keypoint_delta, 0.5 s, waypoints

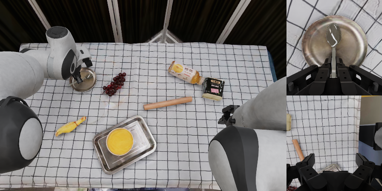R 245 549 83, 1 100 -4, -7 -4 -100, 85. L -313 827 411, -9 99 -5, 52 0 -86, 8. Camera 857, 1 93 37, 100 -1 0

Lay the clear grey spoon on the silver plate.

L501497498495501505503501493
